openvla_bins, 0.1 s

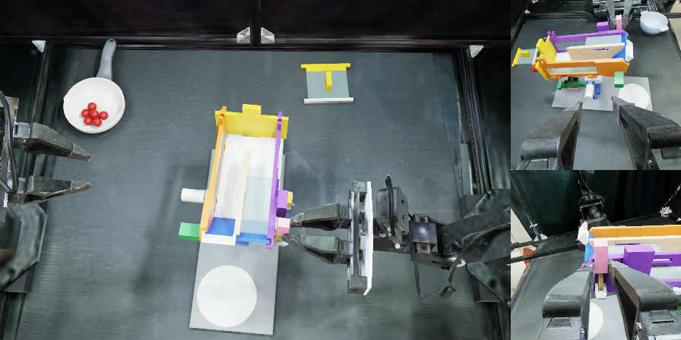R 48 84 664, -99 -10 5, 11 -87 49, 13. L -217 1 604, 88 12 46, 6 94 -35, 29. Camera 868, -1 -35 -94

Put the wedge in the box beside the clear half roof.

128 130 130 128 128 128 0 128 128 128 128 128 128 127
